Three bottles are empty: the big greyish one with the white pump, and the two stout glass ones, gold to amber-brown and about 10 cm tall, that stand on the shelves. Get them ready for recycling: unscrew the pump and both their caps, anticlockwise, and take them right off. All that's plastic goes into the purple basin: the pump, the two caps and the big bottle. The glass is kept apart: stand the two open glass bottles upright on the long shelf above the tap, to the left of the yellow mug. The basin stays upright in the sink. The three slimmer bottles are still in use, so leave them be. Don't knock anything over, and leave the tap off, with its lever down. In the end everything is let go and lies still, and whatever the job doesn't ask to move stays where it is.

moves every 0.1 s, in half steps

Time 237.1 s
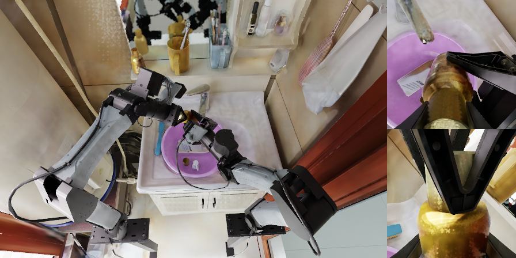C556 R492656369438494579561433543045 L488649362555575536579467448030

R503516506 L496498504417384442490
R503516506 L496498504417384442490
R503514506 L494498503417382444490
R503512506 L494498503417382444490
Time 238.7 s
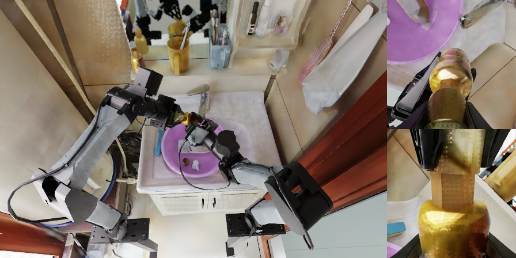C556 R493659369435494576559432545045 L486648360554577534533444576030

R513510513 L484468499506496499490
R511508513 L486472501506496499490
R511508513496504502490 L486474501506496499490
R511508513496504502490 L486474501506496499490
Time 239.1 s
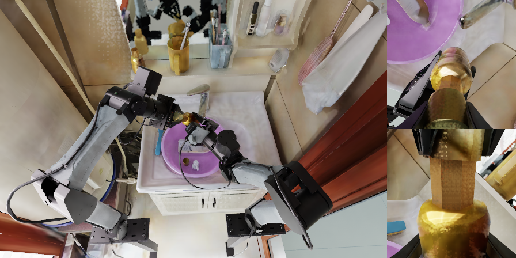C556 R493660369435495576558432545045 L486647360554577534533443576030

R509506511 L486474501506498499490
R505502507 L490476499506498499490
R500504502 L496478502506500497490
L498488500
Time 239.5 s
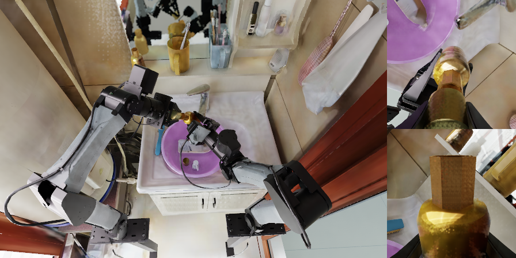C556 R495660370437495577560433545045 L484644360554576536531442575030

L500494502
hold
hold
hold
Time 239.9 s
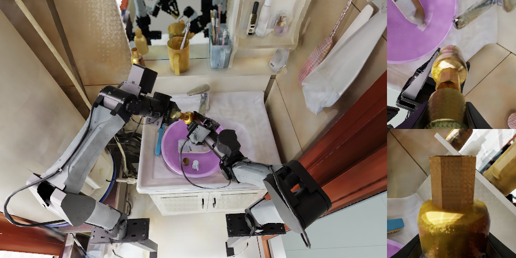C556 R495660371437495577560434545045 L484644360554575537531441575030

hold
R493490507500504504490 L486506495499502506490
R491482515497506508490 L471510491499502510490
R483462529495512516490 L447512483500502518490
R472440538494514524490 L430512477504504524490
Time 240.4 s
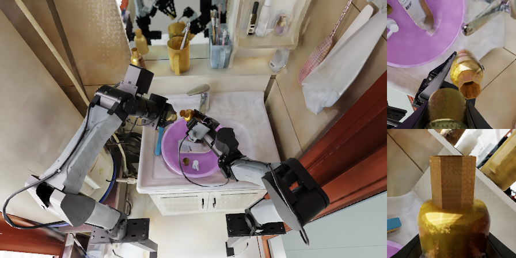C556 R494659374441496580564437544045 L479645358550579535534445576030

R470434537493514528490 L424512475506506527490
R472438540493516530490 L420518475505506531490
R472442542491516529490 L418528474503508532490
R468440543489518529490 L414536472503508534490
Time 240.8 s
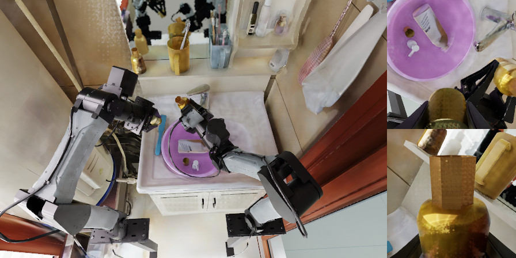C556 R490651381449493585575448541045 L466645354540584537542447573030

R477452528494512524490 L440534480500506526490
R473452528496514526490 L440536478497506528490
R467458531494514526490 L430540475495506530490
R454452538491516529490 L414542470497506536490
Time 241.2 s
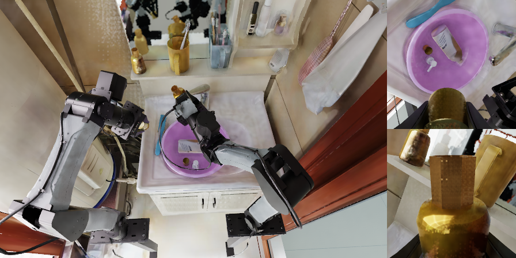C556 R485646387456491590583459536045 L455647351530588538550452572030

R468460525494512524490 L438534476497506528490
R465460527494514526490 L438534476497508528490
R457460532491516527490 L428538473495506530490
R449458535491516529490 L419540468493506533490
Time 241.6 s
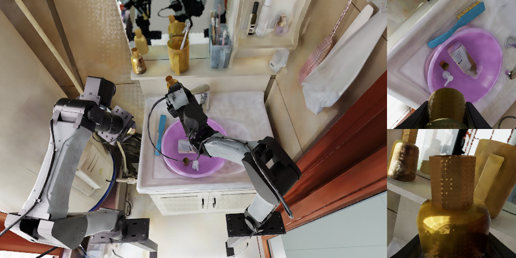C556 R479642392465491593590470531045 L444649347519590539557457571030

R444454537491518533490 L432536472493506530490
R444450543491520537490 L446534477494506526490
R451454534493518533490 L463532483492506519490
R456462540493516531490 L477528488491504513490
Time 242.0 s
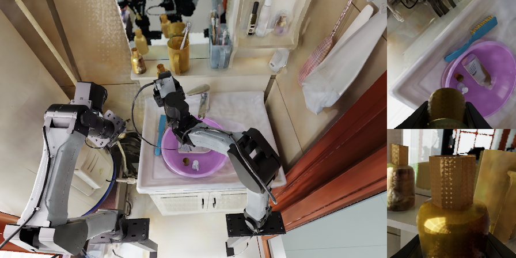C556 R471638400475492597596486523045 L436651345511591540562463569030

R457466550491516527490 L487526491491504507490
R462472545494512524490 L491526491491502505490
R467482551498508518490 L495526491492500503490
R472490560501504514490 L497524490492500503490
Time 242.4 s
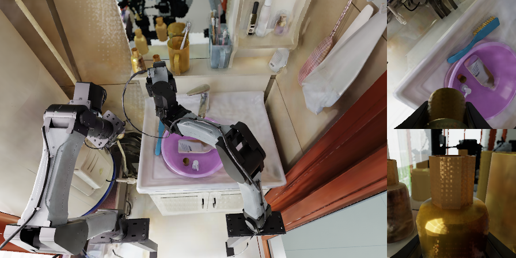C556 R465636409483493598599496517045 L435651345510592539564464568030

R476498564501500508490 L497524492492500503490
R484510565 L497518494494500503490
R492514566 L498512496
R490510547 L500506498
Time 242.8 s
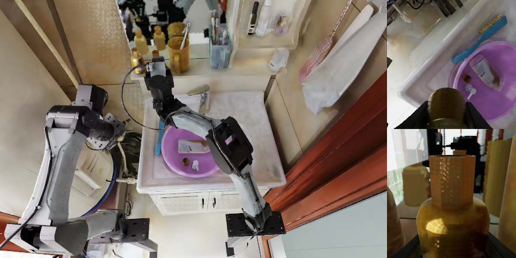C556 R463639420486493599599499514045 L435654344508593537564467569030

R487506527
R487504513
R487504509
R487504507
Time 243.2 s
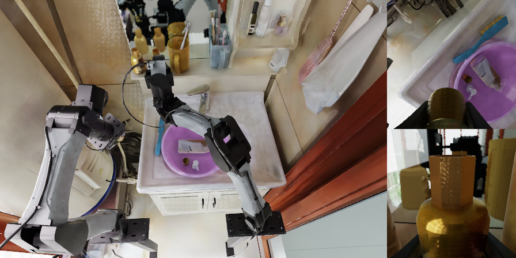C556 R463639421486492599599500514045 L435654344508593537564467570030

R489504507
R489504507
R489504505
R492504503498496498517
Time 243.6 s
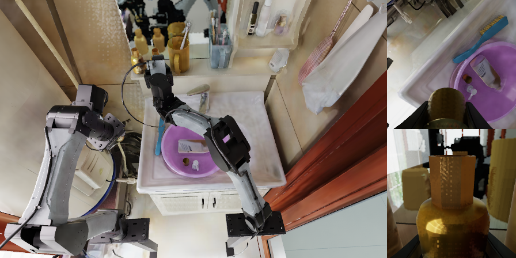C556 R462639422485492598599500515045 L435654344508593537564467570030

R494504503498498498517
R496504502498500498515
R500508502
R502506500
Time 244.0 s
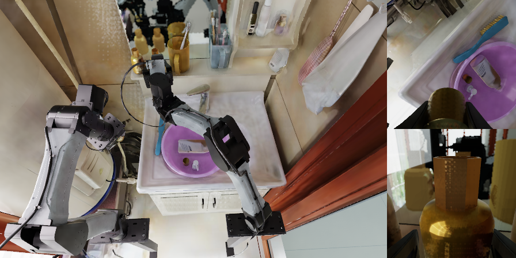C556 R462639422483492598599499517061 L435654344508593536564467570030

R502504500
R503502488
R504498478
R509494449
R515492421
R516486419
R522474414
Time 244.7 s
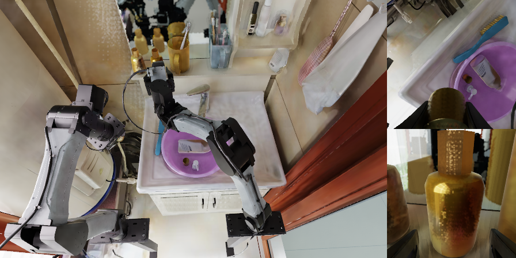C556 R463643415483496598598497517061 L435654344508593536564467570030

R537462409504502504500
R546454410505502507500
R558448417505502509500
R569456424501502506500
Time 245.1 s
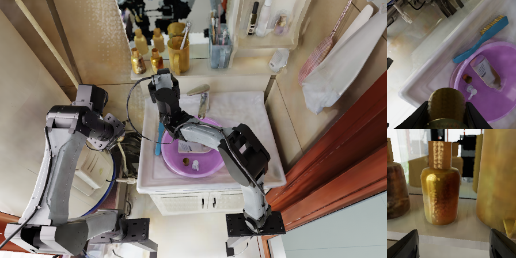C556 R470641404483497598599496517061 L435654344508593536564467570030

R577464429499502506500
R557470447501502506500
R564474458499502506500 L508506503
R574486461 L516510503498498500490
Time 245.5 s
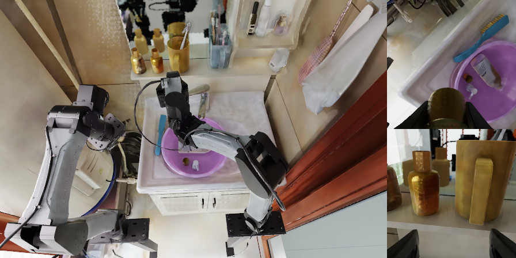C556 R479639396483498599599497516061 L436654344508593536564468570030

R590484458498502504500 L522512504
R571476466 L513508507
R569478470499500506500 L527516513498492500490
R575490473 L543524516496492500490
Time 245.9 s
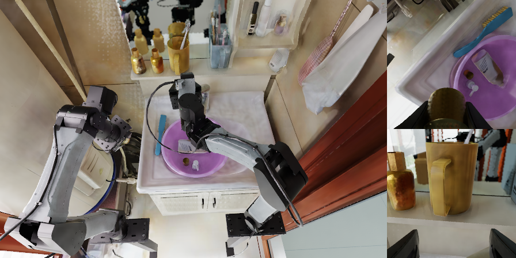C556 R489637393485499599599498515061 L439656343508594533564469570030

R591492474496498504500 L554534519494490499490
R570486476 L537526515496488500490
R565484474499496506500 L539526516496486502490
R569494474498496502500 L549528519496486502490
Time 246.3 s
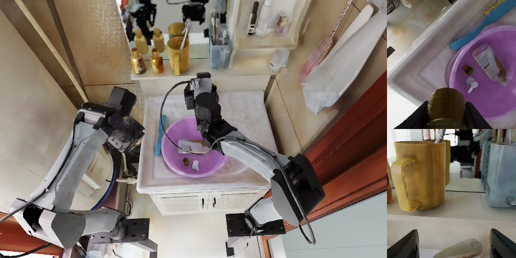C556 R503636391487503599599498513061 L449662345507596528563474573030

R585496474496496502500 L562538520496486502490
R563490476 L543530516496486500490
R559490473500494504500 L543528516496486500490
R563498474498494502500 L550528519498486500490
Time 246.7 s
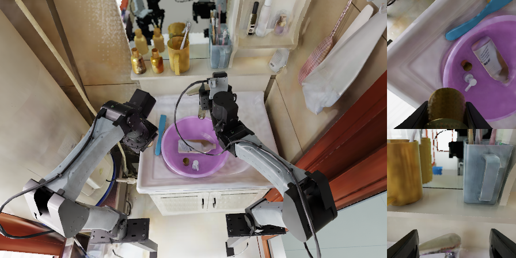C556 R515636390487506599599498513061 L458669347506597523561478576030

R581500473496496502500 L564536522496488500490
R559494475500494504500 L547524518498488500490
R553496473500492504500 L548522521498488500490
R557504473498492502500 L560522526500488498490
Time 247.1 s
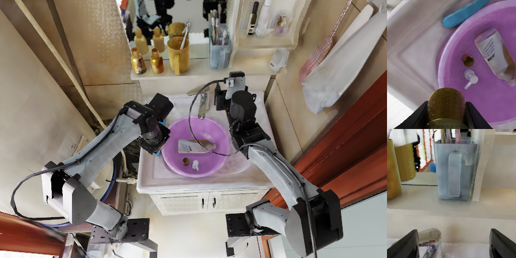C556 R528635388488508599599499512061 L467676347503598517559485579030

R573504473496494502500 L576526529498488498490
R544498476500492502500 L554510527502488496490
R522498478502490502500 L556508529503488494490
R512506479500490500500 L563508532503488494490
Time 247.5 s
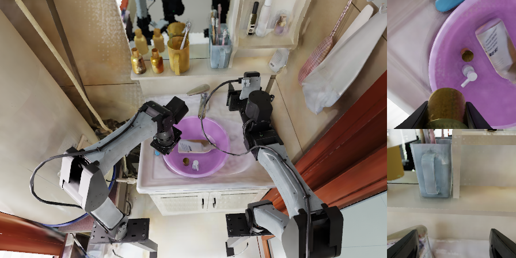C556 R537634387488509599599500512061 L475682349500599512556489582030

R522508480 L581520534501490494490
R516506481 L560514528503490494490
R506504482 L562512528501490494490
R497508484 L570512529501490492490
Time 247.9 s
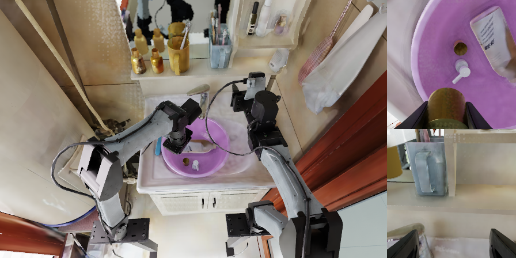C556 R540634386486510599599501514061 L484687351499600510553492584030

R497508486 L586524528497490492490
R499506486 L563516518497492494490
R501506486 L564516520497492492490
R501502488 L574516523497490490490
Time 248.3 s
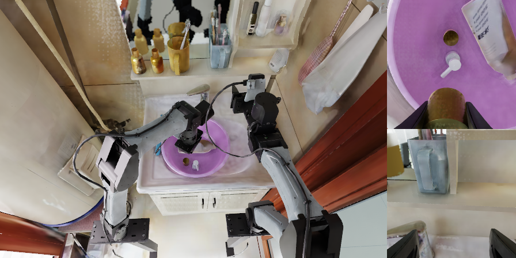C556 R539635385485510598599501515061 L494693354498600507551495586030

R501500494 L586526524495490491490
L565520514495492493490
L555528511495492493490
L555536515495492491490
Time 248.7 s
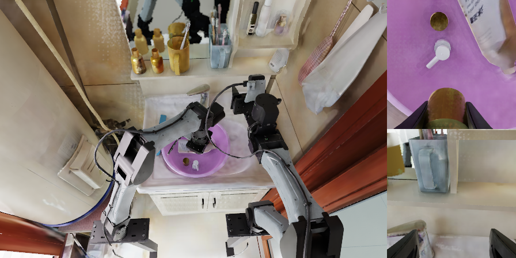C556 R540635384485510598599500515061 L503699356498600503548498588030

L555542517495494491490
L543560512497496494490
L535566513501496490490
L523570510501498492490
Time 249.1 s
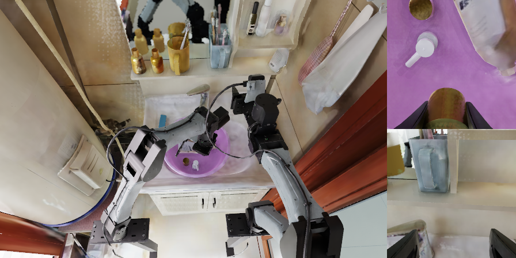C556 R540635384485510598599500515061 L508709358500600504546497589030

L506586499494498497490
L502592496494500499490
L502584496494500499490
L502562496
